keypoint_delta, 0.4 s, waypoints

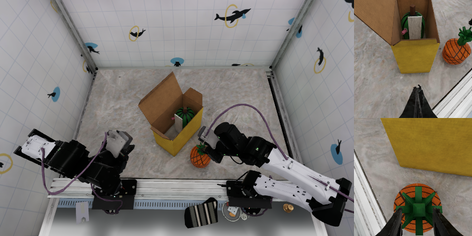R 91 758 297, -56 76 33, 51 1 86, 31. L -183 645 254, 54 58 61, 75 -1 -66, 0. Camera 946, -3 87 50, 100 3 0

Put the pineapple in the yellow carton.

R490518508502505492506505500 L500500500500500500500500500
